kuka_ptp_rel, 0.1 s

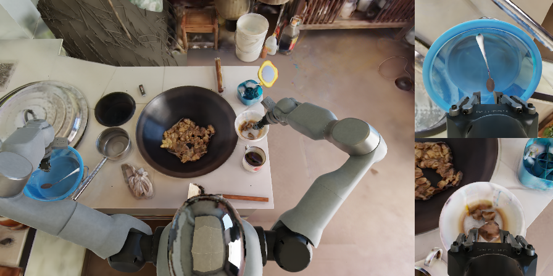R joints -131 -56 58 84 104 -28 -15, 581 -240 83, 26 23 -94, 66 -75 0, 42. L joints 91 46 0 -87 -35 8 50, 316 713 194, -12 40 -91, -96 -28 0, 25. Camera -12 -9 1210, 42 2 -91, 0 -100 -2

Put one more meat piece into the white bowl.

R: PTP_REL {A1 -0.89, A2 -1.20, A3 -1.17, A4 -0.78, A5 0.75, A6 1.79, A7 0.02}
R: GRIP(36.6)
L: GRIP(25.3)
